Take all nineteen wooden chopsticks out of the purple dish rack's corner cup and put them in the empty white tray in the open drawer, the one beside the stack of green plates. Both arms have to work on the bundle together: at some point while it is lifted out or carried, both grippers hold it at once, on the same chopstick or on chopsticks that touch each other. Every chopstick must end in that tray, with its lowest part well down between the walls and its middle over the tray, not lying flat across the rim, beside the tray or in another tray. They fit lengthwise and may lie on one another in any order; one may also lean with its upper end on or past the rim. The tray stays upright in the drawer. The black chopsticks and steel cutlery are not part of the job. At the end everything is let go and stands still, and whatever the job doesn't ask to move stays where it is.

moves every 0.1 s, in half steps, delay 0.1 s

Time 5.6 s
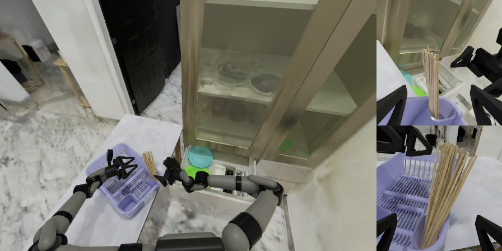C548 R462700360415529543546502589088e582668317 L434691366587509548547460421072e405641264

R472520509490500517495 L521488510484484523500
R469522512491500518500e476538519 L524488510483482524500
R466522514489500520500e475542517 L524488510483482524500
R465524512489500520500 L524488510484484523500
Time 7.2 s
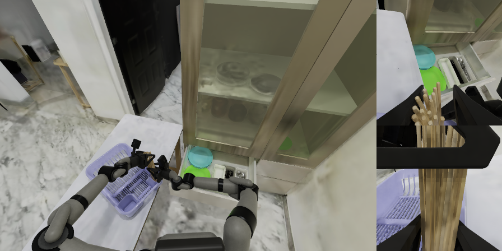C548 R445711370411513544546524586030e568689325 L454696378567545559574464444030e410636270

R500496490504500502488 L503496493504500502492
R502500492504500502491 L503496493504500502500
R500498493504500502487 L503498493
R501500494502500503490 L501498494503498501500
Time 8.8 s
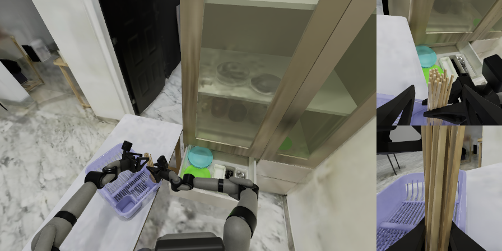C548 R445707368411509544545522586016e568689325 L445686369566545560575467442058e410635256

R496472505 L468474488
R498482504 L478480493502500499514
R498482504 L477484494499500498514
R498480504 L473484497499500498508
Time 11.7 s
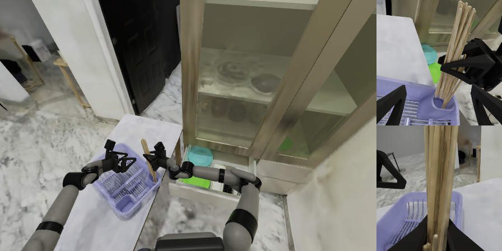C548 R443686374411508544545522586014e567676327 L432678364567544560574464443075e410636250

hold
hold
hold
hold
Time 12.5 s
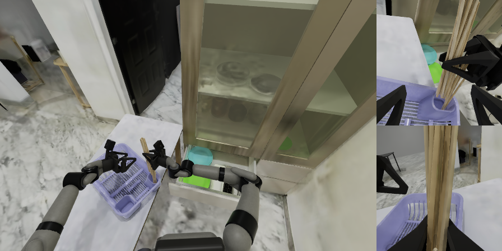C548 R443682374411509544545523586014e566673327 L432678364567544560574464443075e410636250

R483398524e478432503
R480396521e474426501
R482396520
R481400518
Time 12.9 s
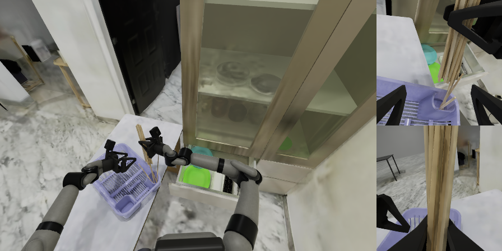C548 R440663380411509545546523586014e563662328 L432678364567544560574464443075e410636250

R485430513
R490448510e482454491
R494474502e490466492
R496488498
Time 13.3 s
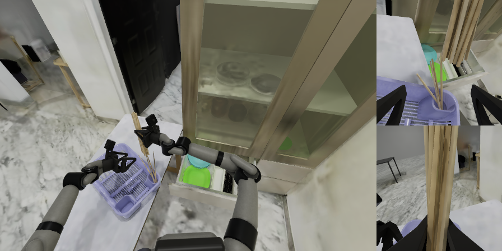C548 R438649383411509544545522586014e559654328 L432678364567544560574464443075e410636250

hold
hold
hold
R519516504498504497490
R539530507495508496490
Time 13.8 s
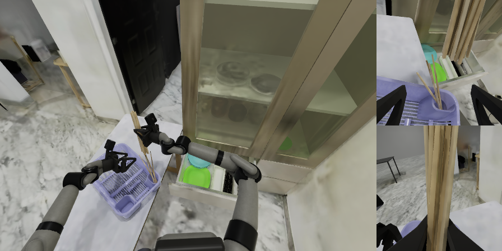C548 R438649383411509544545522587014e559652327 L432678364567544560574464443075e410636250

R557542512493514493490
R569546523490518492490e542480473
R566546518491514494490e539472468
R562536513495514493490
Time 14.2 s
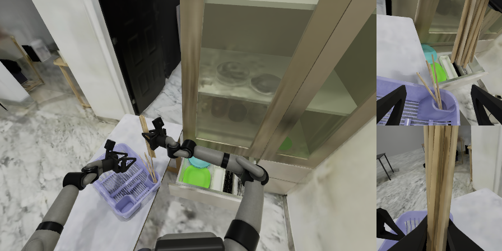C548 R448658384415516550553525581014e565651324 L432678364567544560574464443075e410636250

R561526511495512493490
R561534511493514493490
R566544515492516491490e526472467
R565544513492514491490e521466464
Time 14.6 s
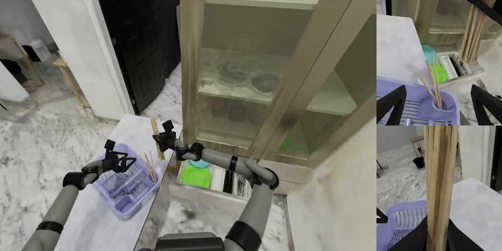C548 R459666387420522556560527575014e572649319 L432678364567544560574464443075e410636250

R564534512494514492490
R562522516497514495490
R560538510493514493490
R562548513492514491490e512478472
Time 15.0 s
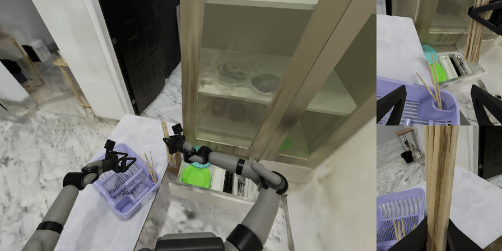C548 R471674389427529562568527568014e576645313 L432678364567544560574464443075e410636250

R562548513493514493490e507474471
R559540515495514493490
R556528517497514495490
R556540515493514493490
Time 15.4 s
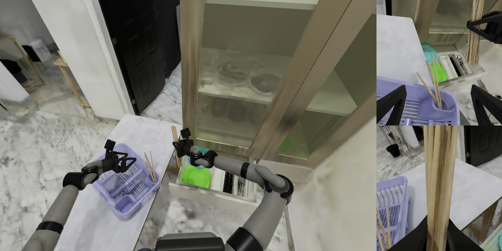C548 R482684391434536566575527560014e578642309 L432678364567544560574464443075e410636250

R562554516492516491490e500488486
R562556516492516491490e496486488
R553548514494514492490
R542534515497512495490
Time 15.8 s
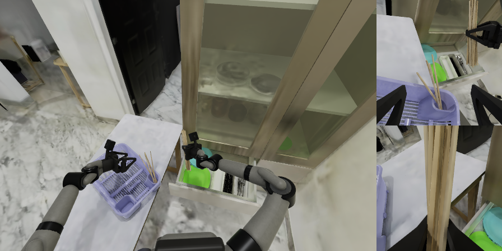C548 R494696393443545569582526550014e579642307 L432678364567544560574464443075e410636250

R549548515493514493490
R555562513490514492490e494500502
R555564513490514492490e491498504
R549554515493514493490
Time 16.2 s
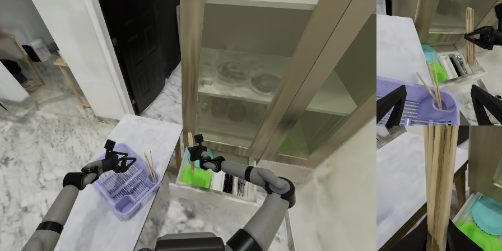C548 R505707396452551572588525541014e579643307 L432678364567544560574464443075e410636250

R532542515495512493490
R538558513493514493490
R546570510490514492490
R545570508490514492490e485514517
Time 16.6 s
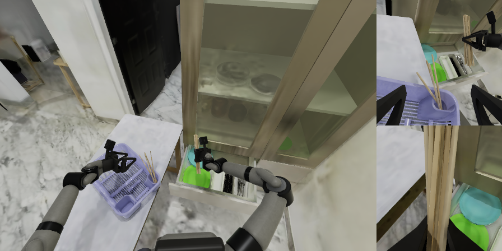C548 R513716399461556573592522532014e578645309 L432678364567544560574464443075e410636250

R541566510490514492490e484512519
R535560512493512493490
R533554516494512495490
R541566510490514492490
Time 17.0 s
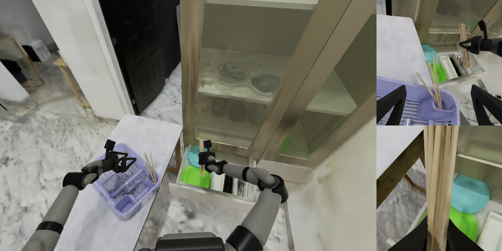C548 R521729401470562573596520522014e576648313 L432678364567544560574464443075e410636250

R542568508490514492490
R539568507490514492490
R541572506490514492490
R539570504490512492490
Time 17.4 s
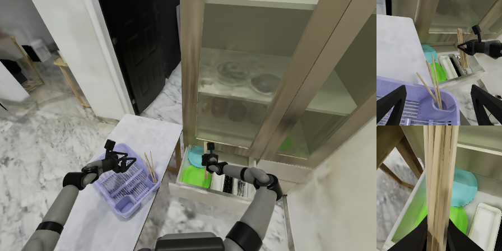C548 R530741404480567572598516512014e575654316 L432678364567544560574464443075e410636250

R541568506490512492490
R540568509490514492490
R539568507489514491490
R537570504489512491490
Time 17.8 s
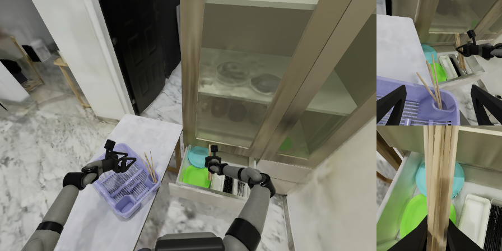C548 R539754407490572569599512502014e572661320 L432678364567544560574464443075e410636250

R533568506490512492490
R537570504490512492490
R536572499490512492490
R535572498489512495490
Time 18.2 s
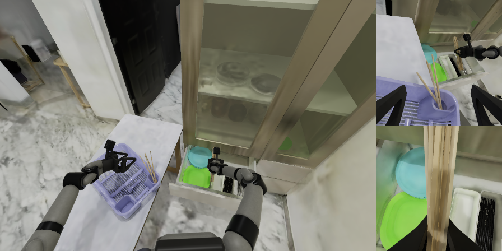C548 R546766409500575566599507492014e567668324 L432678364567544560574464443075e410636250

R533572499491510497490
R529574497490508500490
R522574497491506504490
R521574495491506504490e496566501
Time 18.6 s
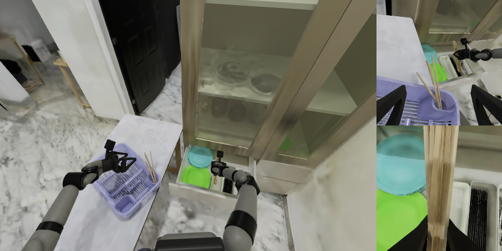C548 R555780410507579561599504484014e564678326 L432678364567544560574464443075e410636250

R519576489493504507490e498566497
R524582481492504510490
R521582478491502511490
R510550486495500506490
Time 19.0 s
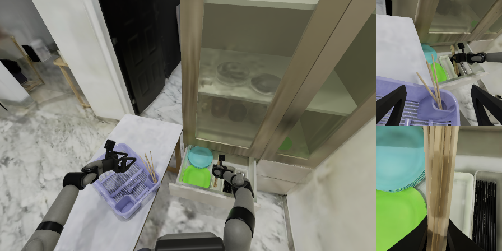C548 R559794409503581558598509481014e562689326 L432678364567544560574464443075e410636250

R500538490497498507490
R491534494497498509490
R502538489496500508490
R504536488496498505490
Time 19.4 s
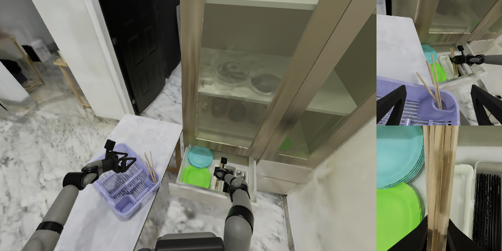C548 R561801408500582557597514481014e559695325 L432678364567544560574464443075e410636250

R500528490498498504490
R495522493498498504490e494516499
R495520493498500504490
R502518492498500504490
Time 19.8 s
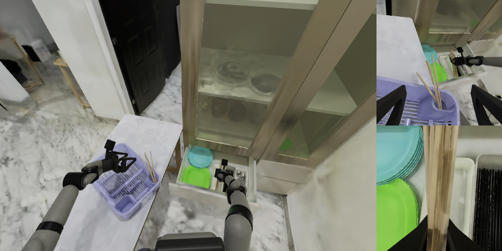C548 R562805408497582557597516481014e557699325 L432678364567544560574464443075e410636250

R502520489
R499518491498500504490
R495516493
R495512493
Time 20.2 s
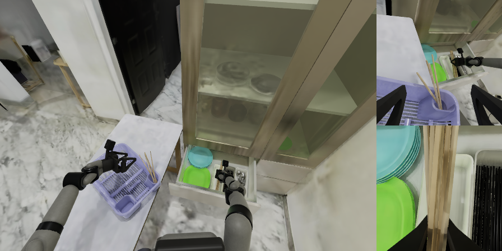C548 R563807407496582556596518481014e555701325 L432678364567544560574464443075e410636250

R495508493
R495504496
R498504497
R495504496
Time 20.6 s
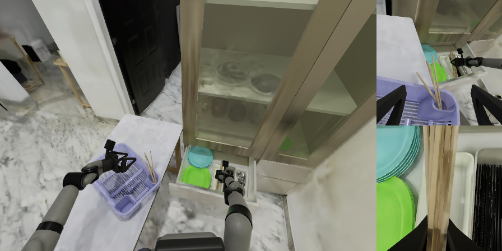C548 R563808407496583556596518481014e554702325 L432678364567544560574464443075e410636250

R497504495
R498504497
R499504496
hold
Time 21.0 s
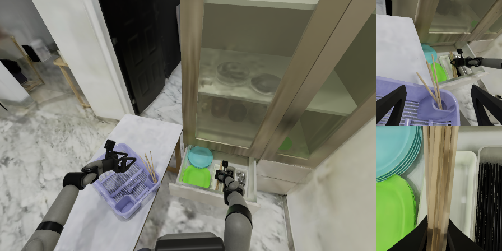C548 R562809406495583556596518481014e554702325 L432678364567544560574464443075e410636250

hold
hold
hold
R502512506504500499490
R501524509509498499490
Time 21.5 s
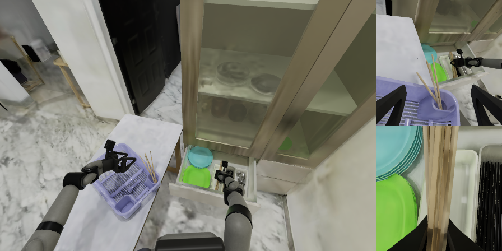C548 R562809407495582556596518481014e554703325 L432678364567544560574464443075e410636250

R492536498506498498490e518534498
R488538496
R507532493501500497490
R522526490
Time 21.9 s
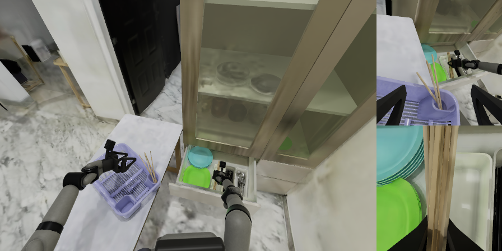C548 R559813409493579561596521484014e554708325 L432678364567544560574464443075e410636250

R515526487
R503518493
R499514496
R499514496
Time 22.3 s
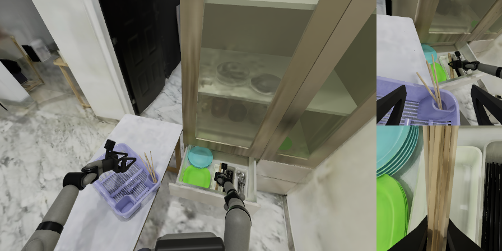C548 R562817408495580560597519483014e557714322 L432678364567544560574464443075e410636250

R499516496
R492512496
R491508497501498502514
R493502500
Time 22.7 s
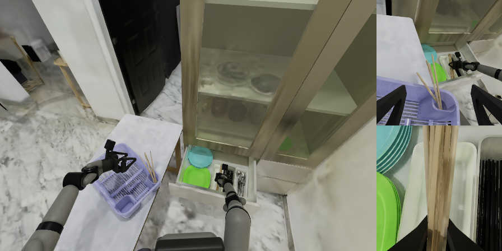C548 R564819407497580560597518482014e558717320 L432678364567544560574464443075e410636250

R494502499
R498500501502500499492
R498500501502500499491
R498500501500500500495
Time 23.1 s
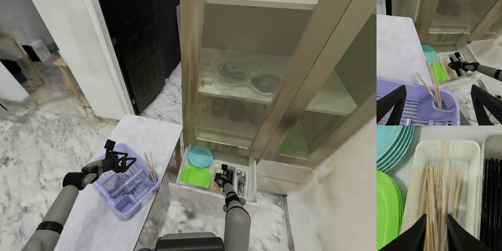C548 R563819407496580560597518483020e558717320 L432678364567544560574464443075e410636250

hold
hold
hold
R499500498500500500513
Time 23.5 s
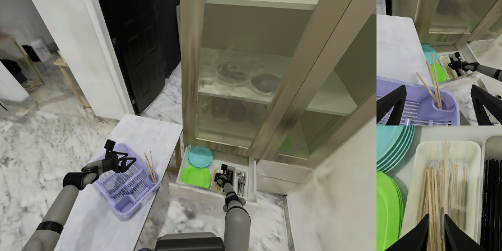C548 R563819407496579561597518483017e558717320 L432678364567544560574464443075e410636250

R500500500500500500513
R503498501500500500507
R506498501
hold
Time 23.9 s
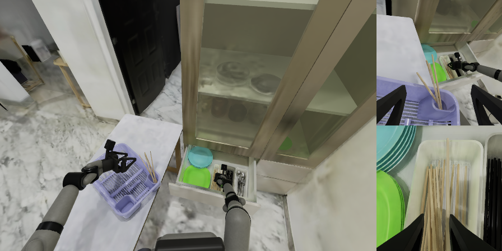C548 R562820407495579561597519483028e557717320 L432678364567544560574464443075e410636250

hold
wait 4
R501478497 L499510503500504493496
R498456494 L499520506502506489500
R514426503505498489510e566440493 L495532511503508483488
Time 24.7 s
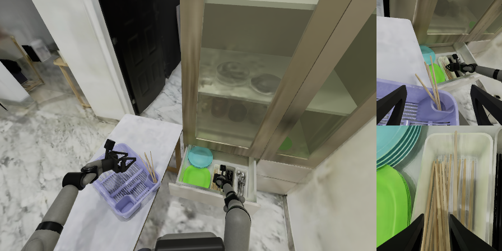C548 R558820405492580559597521484028e559715320 L432678365569542559573464441072e410636250

R524404510512496482510e591440481 L500542510504510478491
R524416500510494483506e580446482 L500542510502508479495
R513428498510492483507 L498544508501510480491
R498428501512488482506 L499538513504512478491
